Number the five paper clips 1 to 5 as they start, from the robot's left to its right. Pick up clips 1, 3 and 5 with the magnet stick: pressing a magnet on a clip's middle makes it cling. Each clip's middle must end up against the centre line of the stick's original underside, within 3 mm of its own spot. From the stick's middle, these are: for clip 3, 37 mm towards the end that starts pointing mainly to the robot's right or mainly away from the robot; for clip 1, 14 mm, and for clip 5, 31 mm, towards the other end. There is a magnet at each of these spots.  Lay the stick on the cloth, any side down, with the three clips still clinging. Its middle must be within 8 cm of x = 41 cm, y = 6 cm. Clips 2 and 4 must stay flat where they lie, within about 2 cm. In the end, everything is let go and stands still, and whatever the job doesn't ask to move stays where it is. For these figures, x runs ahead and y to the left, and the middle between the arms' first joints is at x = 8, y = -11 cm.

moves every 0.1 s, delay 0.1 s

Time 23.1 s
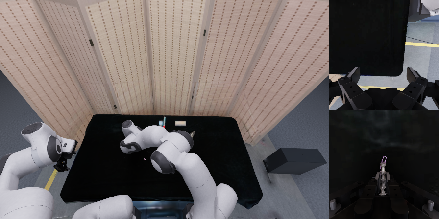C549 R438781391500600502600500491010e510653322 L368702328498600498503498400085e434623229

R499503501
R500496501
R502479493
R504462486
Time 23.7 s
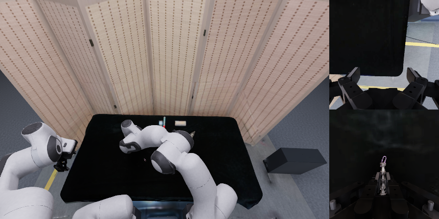C549 R437776391498600504600502491010e511650320 L368702328498600498503498400085e434623229

R526476426
R528485419
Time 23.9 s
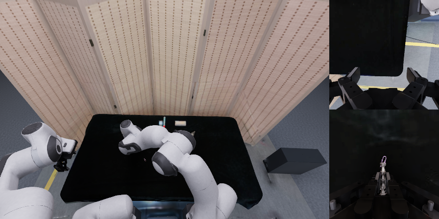C549 R438773383499600503600501491010e512645316 L368702328498600498503498400085e434623229

R529496423
R529503429
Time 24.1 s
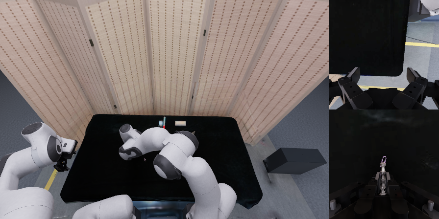C549 R440773372500600503600500491010e514640312 L368702328498600498503498400085e434623229

R525512448
R521519465
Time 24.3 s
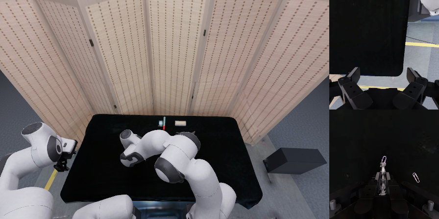C549 R443775364500600503600500491010e515638310 L368702328498600498503498400085e434623229

R517517479
R514513487
